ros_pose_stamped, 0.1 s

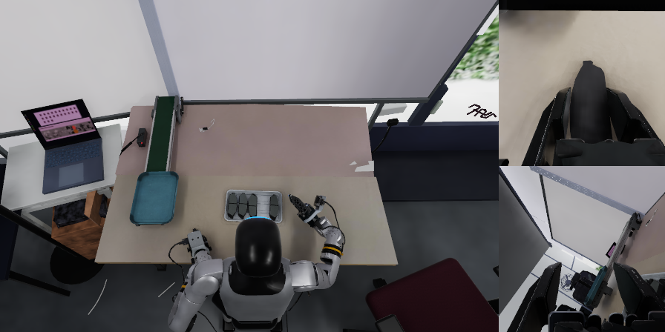R 309 -136 164, 62 69 37, 50 2 -86, 55. L 193 228 19, 76 31 -57, 37 -93 -2, 37. Camera -193 7 1189, 53 1 -85, 2 -100 -1
right_pose: {position: {x: 0.3090, y: -0.1358, z: 0.1640}, orientation: {x: -0.551, y: 0.100, z: -0.435, w: 0.705}}
right_gripper: {position: 0.0552}
left_pose: {position: {x: 0.1928, y: 0.2281, z: 0.0189}, orientation: {x: -0.871, y: -0.163, z: -0.453, w: 0.095}}
left_gripper: {position: 0.0373}

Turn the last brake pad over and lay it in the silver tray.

right_pose: {position: {x: 0.3091, y: -0.1360, z: 0.1641}, orientation: {x: -0.551, y: 0.100, z: -0.435, w: 0.705}}
right_gripper: {position: 0.0558}
left_pose: {position: {x: 0.2081, y: 0.2215, z: 0.0520}, orientation: {x: -0.871, y: -0.162, z: -0.457, w: 0.072}}
left_gripper: {position: 0.0237}
